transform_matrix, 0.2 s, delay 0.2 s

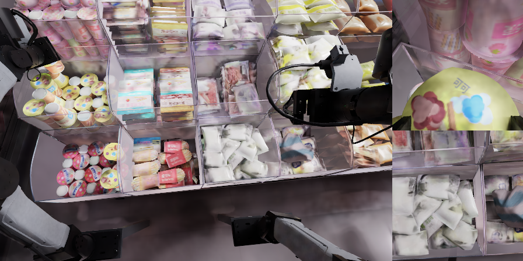R 274 -325 356, 49 1 -87, -2 -100 -2, 98. L 575 403 259, 74 32 -59, 40 -92 0, 61. Camera 83 -38 705, 39 -7 -92, -8 -100 4
right matrix: 0.871 -0.016 0.490 0.274 -0.022 -1.000 0.006 -0.325 0.490 -0.017 -0.872 0.356; gripper: 0.098
left matrix: 0.541 0.400 0.740 0.575 0.234 -0.917 0.325 0.403 0.808 -0.003 -0.590 0.259; gripper: 0.061

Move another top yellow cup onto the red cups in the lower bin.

right matrix: 0.871 -0.016 0.491 0.274 -0.022 -1.000 0.007 -0.325 0.491 -0.017 -0.871 0.356
left matrix: 0.544 0.401 0.737 0.542 0.236 -0.916 0.324 0.405 0.805 -0.002 -0.593 0.258; gripper: 0.050
